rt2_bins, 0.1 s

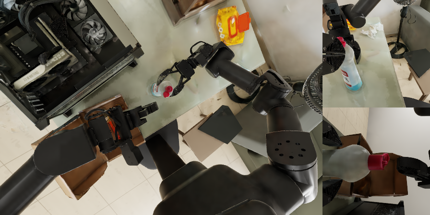R 275 -141 146, -26 95 -17, 97 26 0, 63. L 254 -54 270, -16 -70 -70, 10 69 -72, 0. Camera 361 21 870, -20 -15 -97, -48 -85 24

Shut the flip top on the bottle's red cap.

0 128 128 128 128 128 128 148 128 127 127 128 127 127 255
